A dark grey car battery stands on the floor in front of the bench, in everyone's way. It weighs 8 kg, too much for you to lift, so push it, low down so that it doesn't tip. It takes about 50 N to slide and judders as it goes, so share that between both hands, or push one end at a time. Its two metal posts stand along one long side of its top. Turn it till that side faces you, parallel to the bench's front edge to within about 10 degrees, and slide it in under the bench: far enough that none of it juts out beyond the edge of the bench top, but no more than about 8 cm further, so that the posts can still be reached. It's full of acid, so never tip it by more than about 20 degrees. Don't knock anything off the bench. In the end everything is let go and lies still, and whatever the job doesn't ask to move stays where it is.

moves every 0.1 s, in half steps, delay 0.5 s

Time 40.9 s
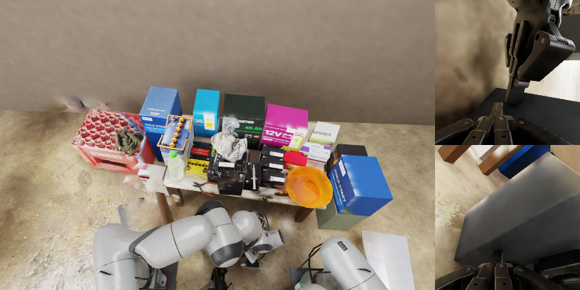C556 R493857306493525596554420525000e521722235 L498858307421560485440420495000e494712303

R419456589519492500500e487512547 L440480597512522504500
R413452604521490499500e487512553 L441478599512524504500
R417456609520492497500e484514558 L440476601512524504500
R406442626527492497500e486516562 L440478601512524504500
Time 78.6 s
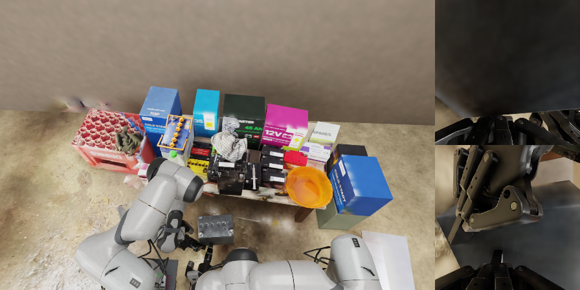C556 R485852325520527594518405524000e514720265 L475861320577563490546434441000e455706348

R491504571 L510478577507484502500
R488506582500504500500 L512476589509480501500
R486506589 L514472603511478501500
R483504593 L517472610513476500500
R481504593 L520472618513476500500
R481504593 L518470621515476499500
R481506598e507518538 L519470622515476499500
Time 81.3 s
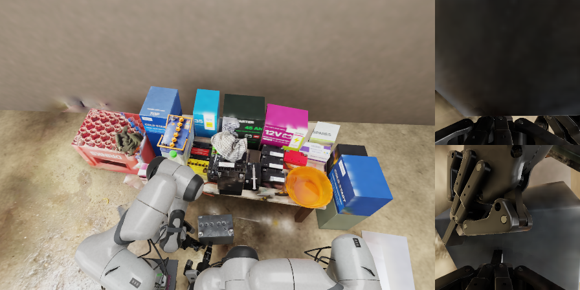C556 R484850325522527594519405523000e514720267 L475862321574566492551436442000e455703348

R497474584504498492500 L511460619515480495500
R500476585504498492500 L513462616513480495500
R500478587504498492500 L513462616514480497500
R500480587504498494500 L513462618514480497500
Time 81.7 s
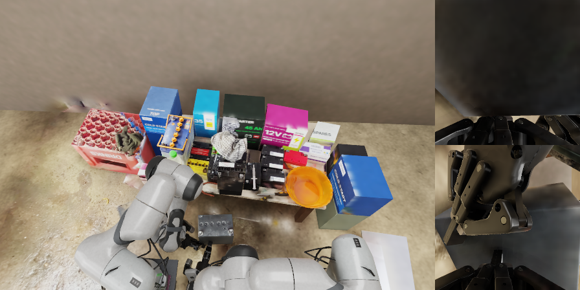C556 R484849326523528593519405524000e514719268 L475861322575566493551436443000e454703349

R499480583502498495500 L513462618514480497500
R500480591502498495500e499490528 L512462621516480497500
R500482593502498493500 L513462623516478499500
R499482589502498493500e499490528 L513462623516478499500
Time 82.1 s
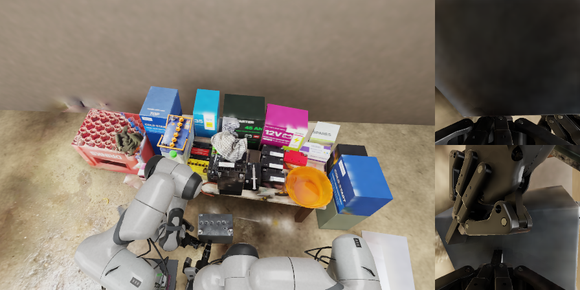C556 R483848327523528593518405524000e514718268 L474860324574567494552437443000e454702349

R501484595502496493500e500490530 L513460624516478499500
R501486595502496493500 L513460624516480499500
R504488596502496493500 L514460620516480497500
R506490604502496493500e502496535 L515460622516480497500
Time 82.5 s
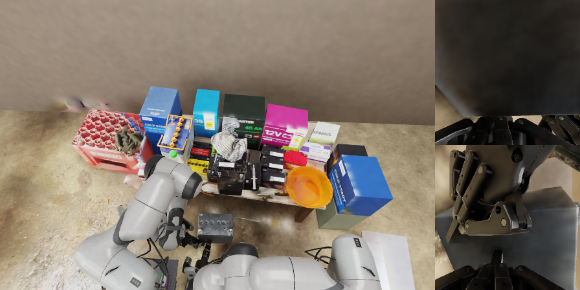C556 R483848328523528593518405524000e514718269 L474860324574567495553437443000e454702349

R506492608502496493500 L513458624516478499500
R506492621502496493500e502498542 L512458627516478499500
R508496622500496494500 L514458631516478499500
R514500614500496494500 L515460624516480499500
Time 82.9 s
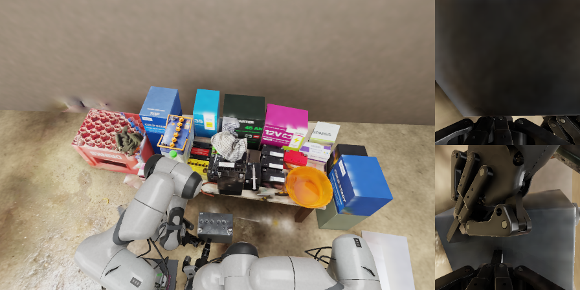C556 R483848329523528593518405525000e514717269 L474860326573568496554438443000e454701349

R516500607502496493500 L518462619516478497500
R515502605501496491500e504502537 L519462616516478497500
R516502607501496491500 L520464620516478499500
R515502611501496491500e503504539 L521464622516478499500
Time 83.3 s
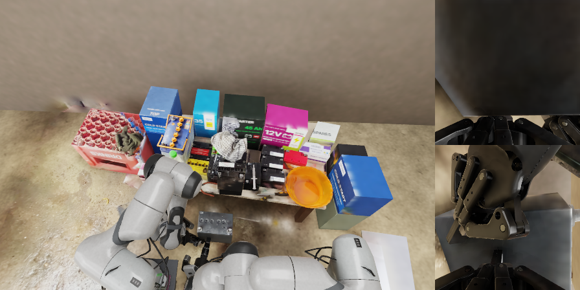C556 R482847330522528594517405524000e514717269 L473860328573569498556439443000e454700349

R516506613499496492500 L520464626516478499500
R517508610499496492500 L522464624516480499500
R519510622499496492500e507510544 L522464626516478499500
R520514626499496492500 L523464628516478499500
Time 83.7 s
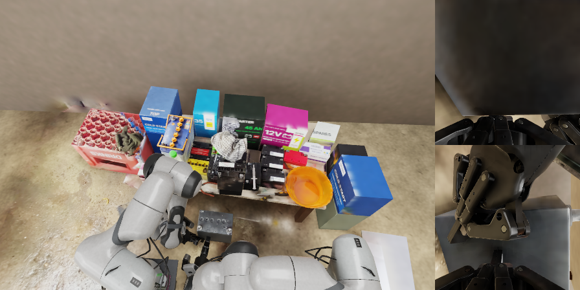C556 R481846331521528594517405524000e514716270 L473859329572569499557440443000e454699349

R500500500500500500500 L500500500500500500500
R500500500
R501500502
R503500514
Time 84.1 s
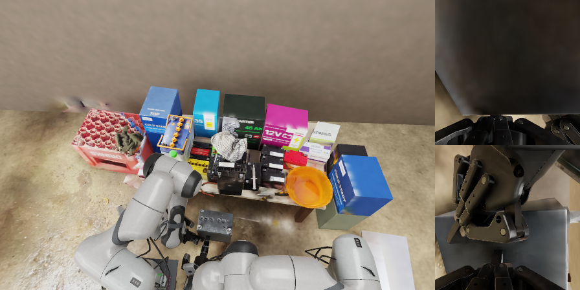C556 R481846332520527594516404524000e513716270 L473859330571570500558441443000e454698349

R503500509
R502502506 Le500500500
R499502504 Le498500501
hold
